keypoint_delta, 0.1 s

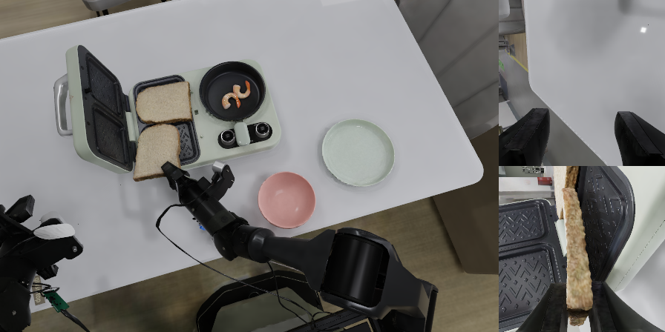R -179 671 203, -67 26 69, 16 96 -21, 12. L -387 567 87, -29 63 72, 22 77 -60, 48. Camera 763, -1 95 31, 100 1 0

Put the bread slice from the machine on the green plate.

R502476502504492505500484508 L500500500501503497499496503
